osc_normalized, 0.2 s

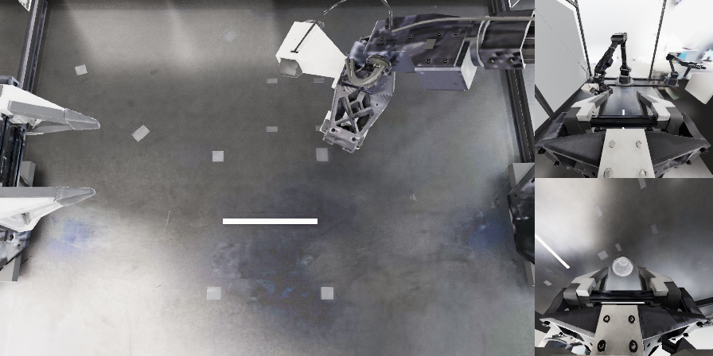R 157 -121 46, 2 4 -100, 91 -42 1, 60. L 8 171 302, 2 -100 -1, -100 -2 1, 60. Camera -124 -7 691, 28 2 -96, 1 -100 -1

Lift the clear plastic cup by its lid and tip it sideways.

[0.003, 0.001, -0.031, -0.013, 0.008, -0.008, -1.00, 0.000, 0.000, 0.000, 0.000, 0.000, 0.000, -1.00]
